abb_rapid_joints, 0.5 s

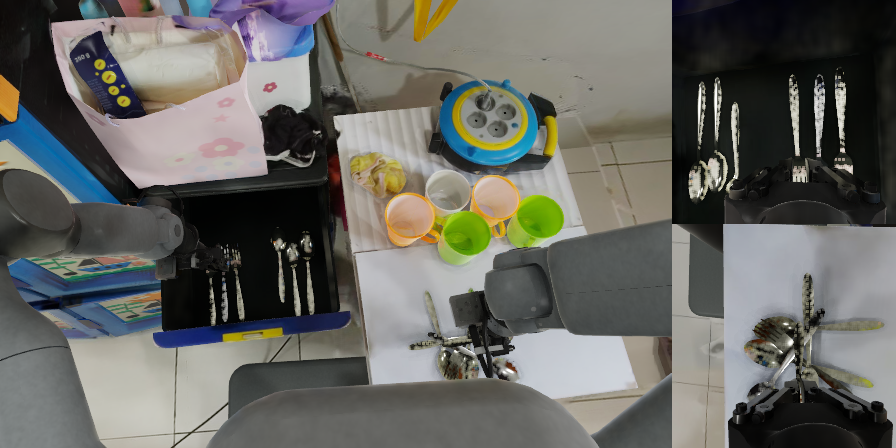R joints 86 62 -152 138 63 -22 -18, 225 -272 67, -6 -7 -100, 99 11 -7, 6. L joints 149 68 -45 -77 25 -17 -6, 448 214 -165, 0 -26 -96, 2 96 -26, 16. Camera 102 -17 976, 36 -2 -93, -6 -100 0
T_ROB_R: MoveAbsJ [85.7,61.8,-152.1,138.4,63.4,-22.3,-18.3], vmax, fine, tool0;
T_ROB_R: g_MoveTo 5.8;
T_ROB_L: MoveAbsJ [149.1,67.6,-44.9,-77.0,24.8,-17.1,-6.2], vmax, fine, tool0;
T_ROB_L: g_MoveTo 16.1;

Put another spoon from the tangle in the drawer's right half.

T_ROB_R: MoveAbsJ [82.9,66.2,-147.0,135.9,54.5,-16.4,-22.7], vmax, fine, tool0;
T_ROB_R: g_MoveTo 0.0;
T_ROB_L: g_MoveTo 16.9;
